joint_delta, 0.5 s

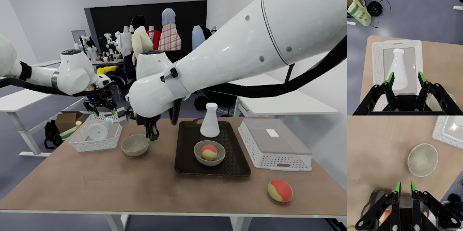R joints 31 19 17 -102 -7 132 -63, 484 89 115, 13 16 -98, 90 41 18, 34. L joints -2 13 -3 -111 7 144 -14, 687 364 130, 33 3 -94, 13 -99 1, 78. Camera -15 -42 496, 88 5 -48, 3 -100 -5

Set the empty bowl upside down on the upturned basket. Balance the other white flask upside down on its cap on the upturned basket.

R537523491525442507532501 L516516502509489519547499
